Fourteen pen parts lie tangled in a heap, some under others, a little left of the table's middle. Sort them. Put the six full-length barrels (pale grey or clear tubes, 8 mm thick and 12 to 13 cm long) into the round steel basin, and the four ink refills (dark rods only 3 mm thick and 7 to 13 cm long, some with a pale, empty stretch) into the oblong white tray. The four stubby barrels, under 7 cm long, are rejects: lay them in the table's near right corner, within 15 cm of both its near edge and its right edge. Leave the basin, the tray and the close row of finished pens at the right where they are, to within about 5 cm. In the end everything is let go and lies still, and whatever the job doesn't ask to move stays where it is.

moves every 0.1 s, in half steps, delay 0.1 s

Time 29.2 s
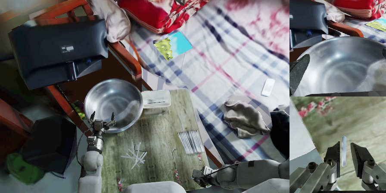C563 R565813282478597508534500594019e630663277 L440773369506527596600498495100e434766206

R494480499499494496500
R499500492
hold
hold
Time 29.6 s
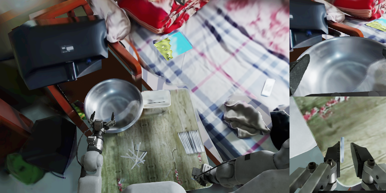C563 R565812282479597507533500594019e624656283 L440773369506527596600498495100e434766206

hold
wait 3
L506512487490504514460
L513522471482508526460
L518520464479512530460e426478495
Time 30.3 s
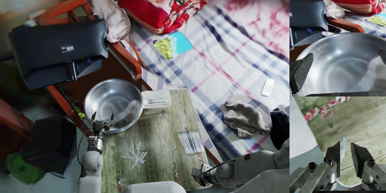C563 R565812281479597507533501594019e624656283 L441776366505536593599509491066e428764206

L520522464479514530460e421476502
L520522466479516530460
L520522466479516528471
L520518468481518528486
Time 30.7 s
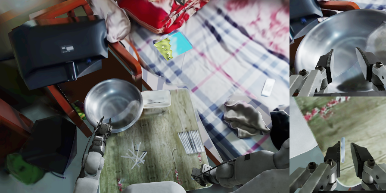C563 R565812281479597507533501594019e624656283 L444782359505551586594526479022e406752213

L520518466481520528500
L515530459476524535500e273316656
L517530458476524535500e353332653
L516524465477526531500
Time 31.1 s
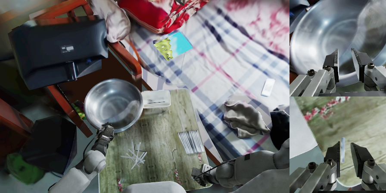C563 R565812281479597507533501594019e624656283 L447787352504564576585538463019e379731231

L520522466478526526500
L513520469480524526500
L514520467480526526500
L511520470480528524500
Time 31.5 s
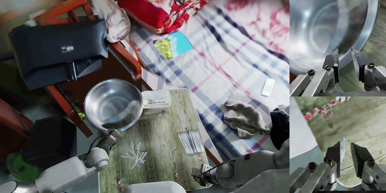C563 R565812281479597507533501594019e624656283 L452793344505577564570543443019e371707255

L511520470478528524500
L509522470478528522500e532390606
L507520472479528520500
L505522473479528520500
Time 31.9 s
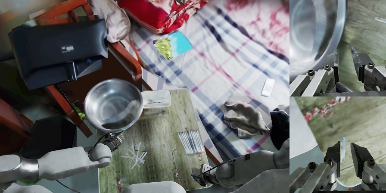C563 R565812281479597507533501594019e624656283 L456799336505588547548539422019e377686277

L509524470479528518500e555420579
L507524470479528516500
L507524470478530514500
L509524472478530514500e564444557
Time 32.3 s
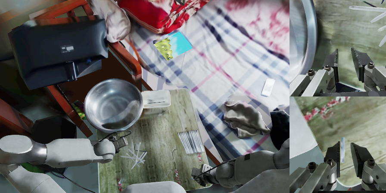C563 R565812281479597507533501594019e624656283 L459805328504595530526528408019e388673291

L509524472480530512500e574444561
L507524474479530510500
L505526473477530510500
L502514487489518506500e561464535
